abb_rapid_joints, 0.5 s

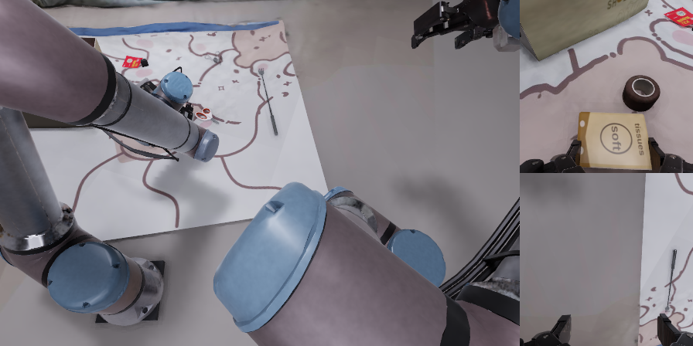R joints 44 -125 110 -94 -69 -41, 379 -366 421, 47 2 -88, 0 100 2, 88. L joints 60 -69 131 -157 -53 99, 541 325 24, 36 47 -80, 80 -60 1, 69. Camera -103 20 741, 51 -6 -86, -5 -100 4
T_ROB_R: MoveAbsJ [44.3,-125.4,110.3,-94.0,-69.4,-41.3], vmax, fine, tool0;
T_ROB_R: g_MoveTo 87.6;
T_ROB_L: MoveAbsJ [59.8,-69.2,130.9,-157.2,-53.2,99.1], vmax, fine, tool0;
T_ROB_L: g_MoveTo 68.5;

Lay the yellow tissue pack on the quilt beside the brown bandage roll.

T_ROB_L: MoveAbsJ [60.2,-75.4,127.4,-147.0,-56.3,99.2], vmax, fine, tool0;
T_ROB_L: g_MoveTo 87.6;
